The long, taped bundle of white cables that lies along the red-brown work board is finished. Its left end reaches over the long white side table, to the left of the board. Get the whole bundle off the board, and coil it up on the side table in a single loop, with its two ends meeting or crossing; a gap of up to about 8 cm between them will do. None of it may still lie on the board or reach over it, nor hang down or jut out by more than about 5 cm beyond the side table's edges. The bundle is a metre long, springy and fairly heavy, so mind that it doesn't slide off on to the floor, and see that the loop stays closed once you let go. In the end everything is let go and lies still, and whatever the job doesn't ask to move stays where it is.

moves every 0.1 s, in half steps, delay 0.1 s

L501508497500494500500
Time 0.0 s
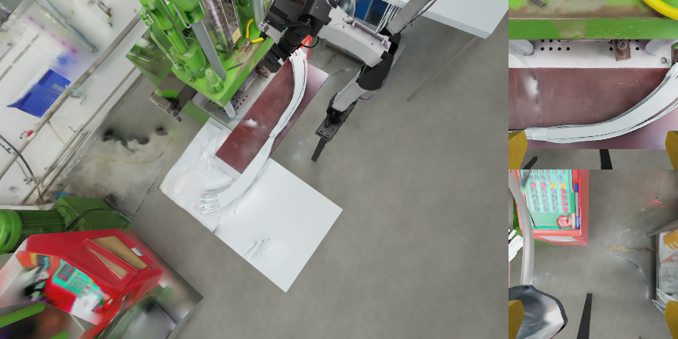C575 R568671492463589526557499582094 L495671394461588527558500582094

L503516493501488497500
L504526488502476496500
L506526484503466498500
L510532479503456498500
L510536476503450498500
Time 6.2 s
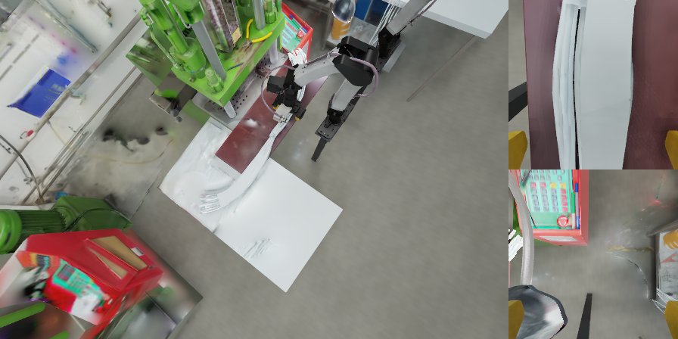C575 R568671492463589526557499582094 L505746371492599485414500550094

L504510499
L503506501
L503504501
hold
hold
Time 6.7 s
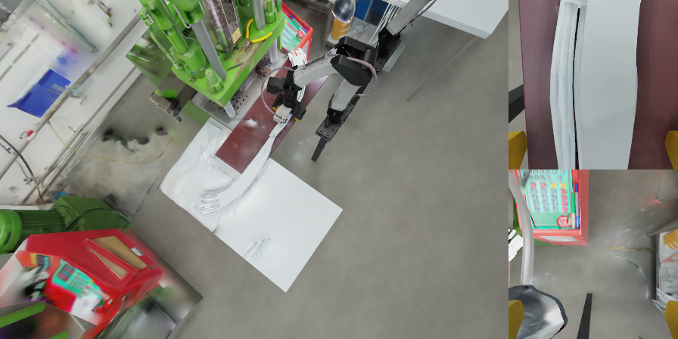C575 R568671492463589526557499582094 L505747371492599485414501551094

hold
hold
hold
L501502502500502500460
L501502502500500500460
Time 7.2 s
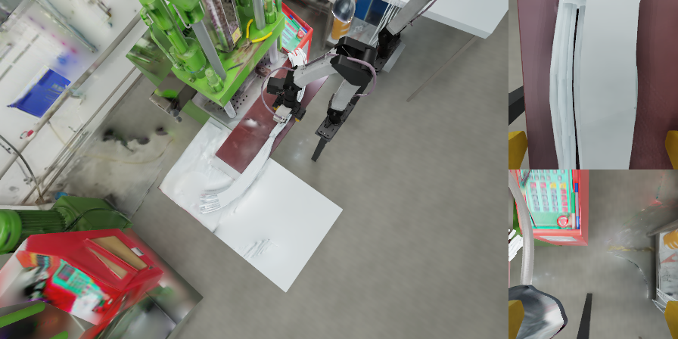C575 R568671492463589526557499582094 L505747371492599485414501552084

L504502502500500500460
L504502502499500498460
L504500502499500498460
L506500501501500497460
L503500501499500498460
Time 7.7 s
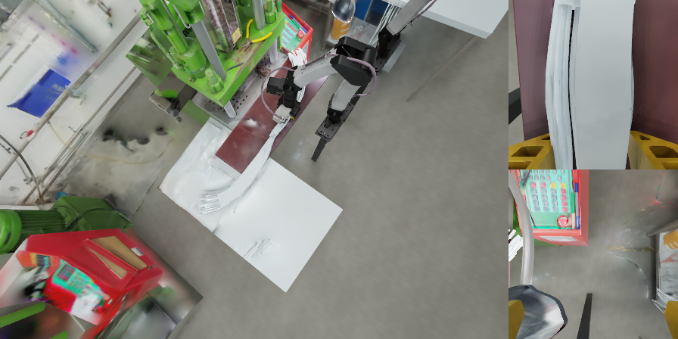C575 R568671492463589526557499582094 L505747371492599485414500552041

L501500502500500500460
L499478498502500499490
L499454496503498498490
L492412496504496499490
L473376496509496506490
L451348499514496514490
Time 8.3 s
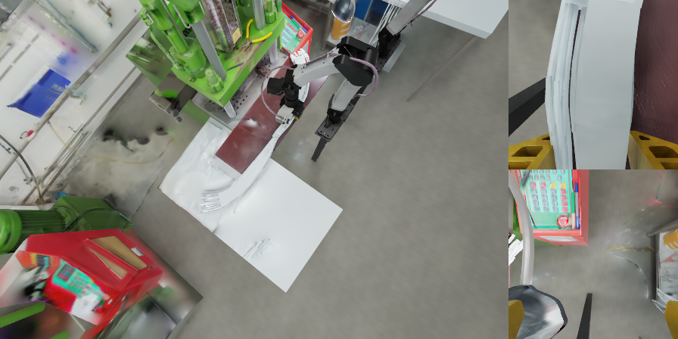C575 R568671492463589526557499582094 L509744368501598482414510551041

L446336498516494520490
L451344470514490522490
L459354446513486520490
L469390429510486522490
L473418424506490523490
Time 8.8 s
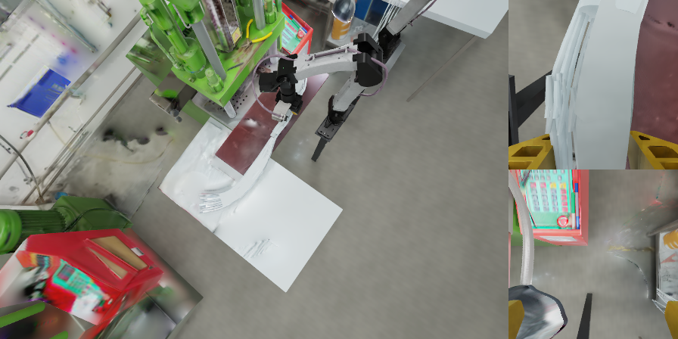C575 R568671492463589526557499582094 L506718361506599488410511543041

L481436421503492522490
L482444445502498521490
L480444441498496523490
L479442430498494523490
L481442414496492522490
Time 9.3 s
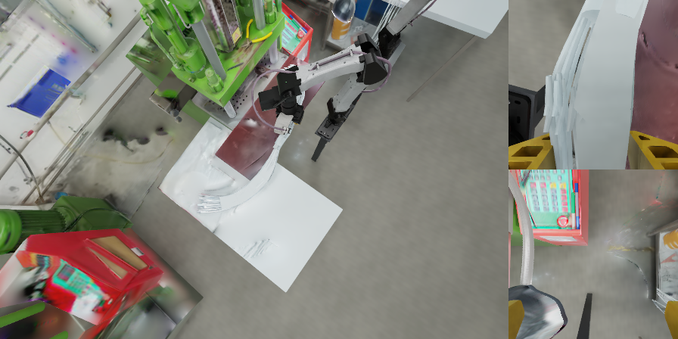C575 R568671492463589526557499582094 L508714347507599491407510535041

L479446432496496522490
L480452431493496519490
L482452423493494519490
L482450409492492517490
L478452428492494517490
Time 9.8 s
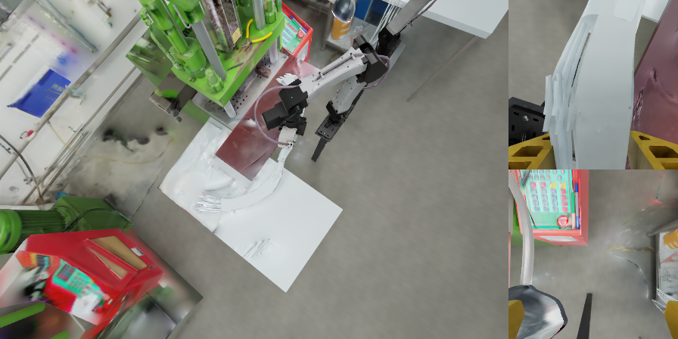C575 R568671492463589526557499582094 L510711333506600492404508528041

L479452425491494518490
L483452417491492518490
L487450401489488519490
L482452423489492519490
L485454423488490518490
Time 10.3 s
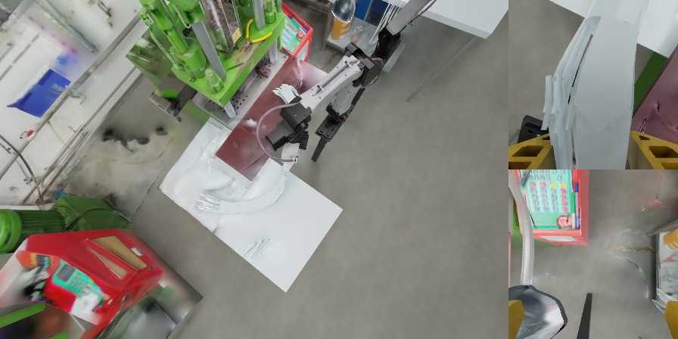C575 R568671492463589526557499582094 L511710319507600493402508520041

L488454414488486518490
L491454397488482518490
L489456418488486518490
L493460421487486516490
L498460415485482517490
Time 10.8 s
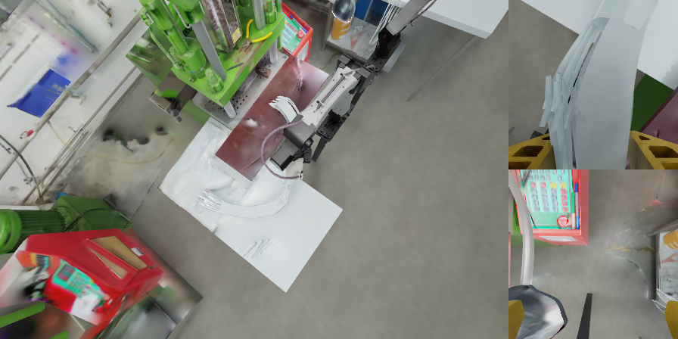C575 R568671492463589526557499582094 L514709305507600494401508512041

L504462398485476517490
L499460416485480517490
L502462417482478517490
L506464412482474517490
L515468396482468517490
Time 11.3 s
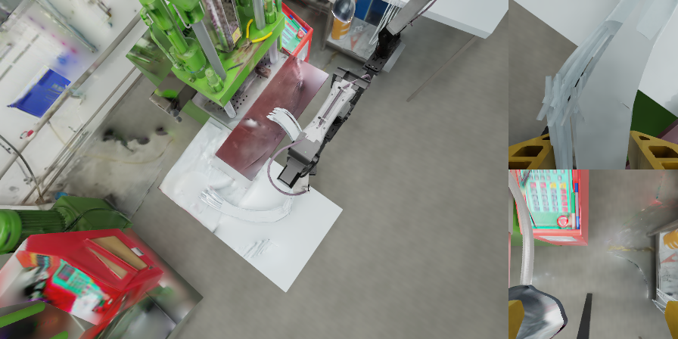C575 R568671492463589526557499582094 L518711293508600495400508501041

L509466412481474515490
L510466414481472515490
L515464411481468515490
L525468397480462513490
L521464416480466513490
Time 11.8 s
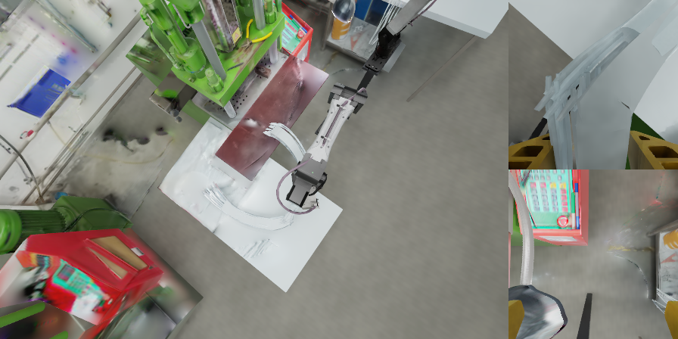C575 R568671492463589526557499582094 L523715280508600497401508488041

L523464415480462513490
L527464407480458513490
L533468398482454512490
L527464422481460511490
L523462430481460511490
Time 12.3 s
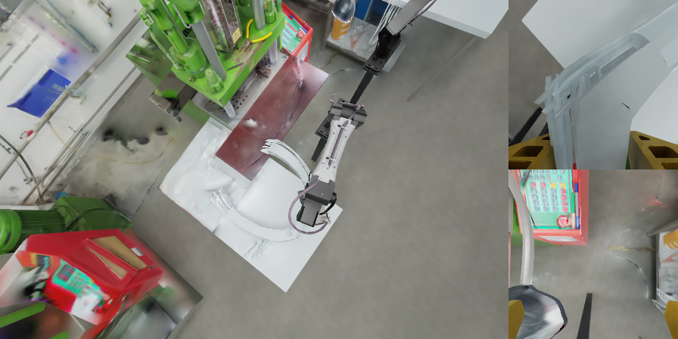C575 R568671492463589526557499582094 L528719268509600499404508475041

L519462435481462511490
L521464431481462511490
L524464436482462509490
L520460441481464508490
L514454449479470509490
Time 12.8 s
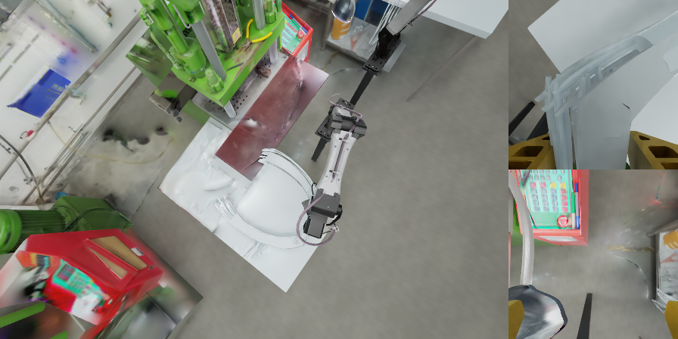C575 R568671492463589526557499582094 L532722261508600502407508463041

L512454453479472509490
L514454452479472509490
L515456451479470509490
L515456451479470509490
L517456453479470509490
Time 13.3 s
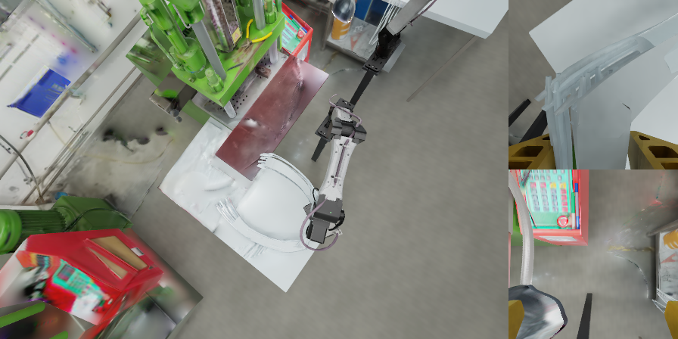C575 R568671492463589526557499582094 L534723258508600503410508458041

L515454454479472509490
L511452459478474507490
L510450462478476507490
L508450466480478506490
L508450466480478506490
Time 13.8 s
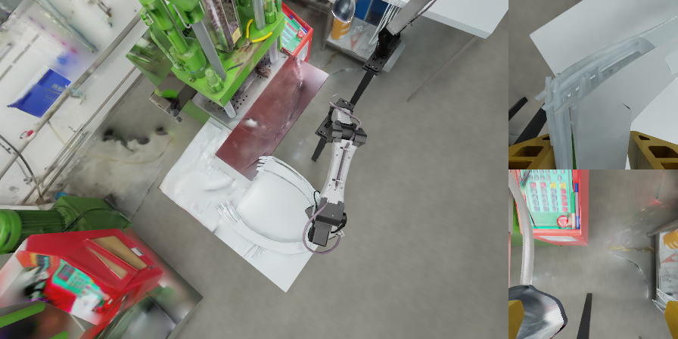C575 R568671492463589526557499582094 L535724256508600503411508455041

L508450466478478507490
L508450466478478507490
L509454470480480506490
L505460475484486506490
L498470487488492503490
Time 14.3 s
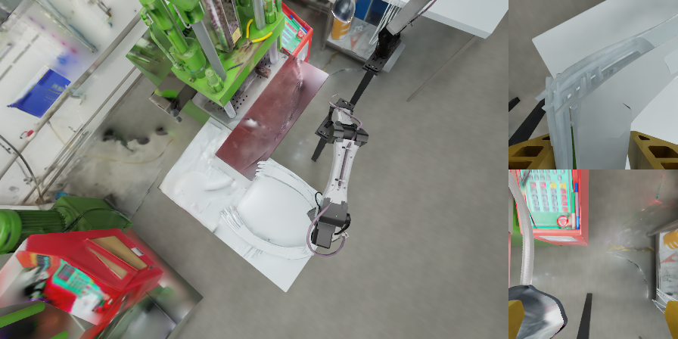C575 R568671492463589526557499582094 L536722253507600500415505448041

L493476493492498503490
L493484500
L494484499494504502490
L496486501
L496486501
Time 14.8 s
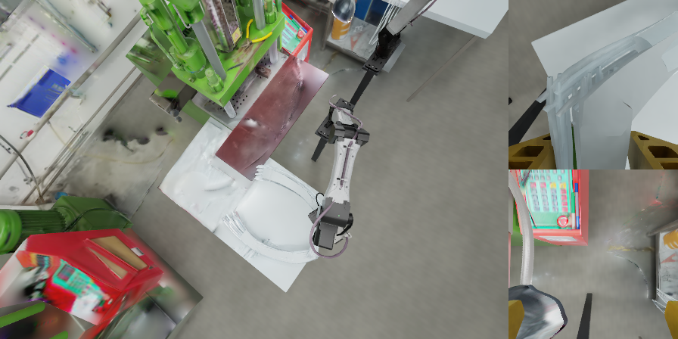C575 R568671492463589526557499582094 L536720251505600497417503444040

L498492504
L499500506
L499504506
L499506506
L499506506
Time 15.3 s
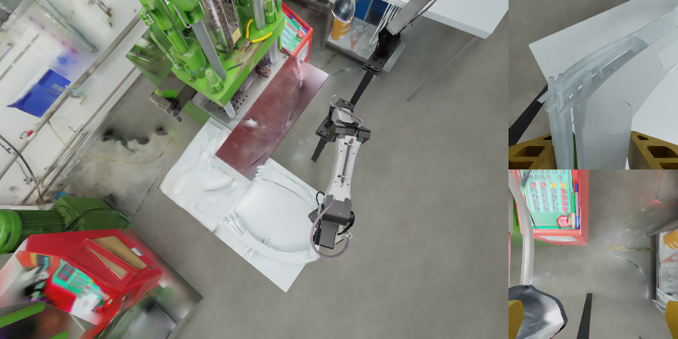C575 R568671492463589526557499582094 L536718251504600494417500444040

L501506504
L502506506
L503506505
L502506503
L502506503
L502506503
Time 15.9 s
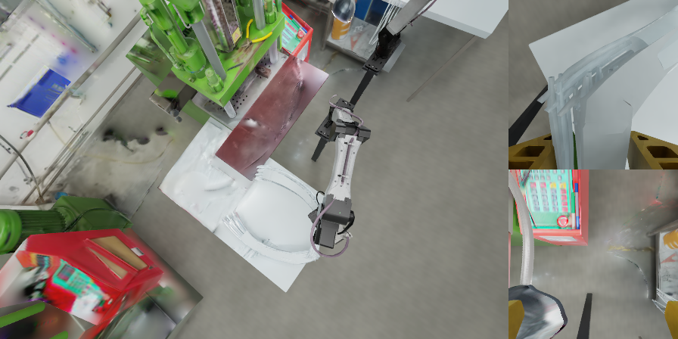C575 R568671492463589526557499582094 L536718251504600494417500445040

L498506504504494499490
L492506503505488504490
L483510504504474507490
L474512505505464511490
L469518504507454514490
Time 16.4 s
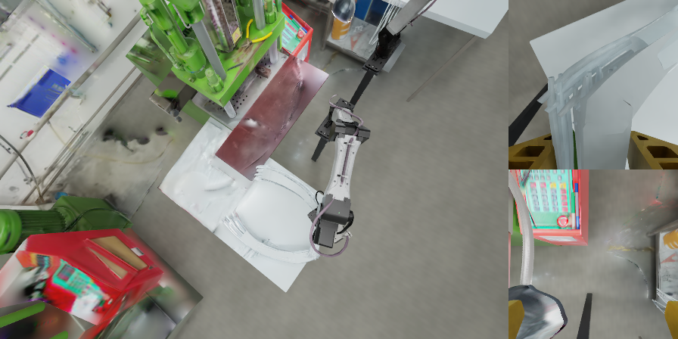C575 R568671492463589526557499582094 L535718252505600495418501443039

L468524502508450516490
L472526502508452516490
L478530500508456516490
L483534499510458515490
L483538499512460514490
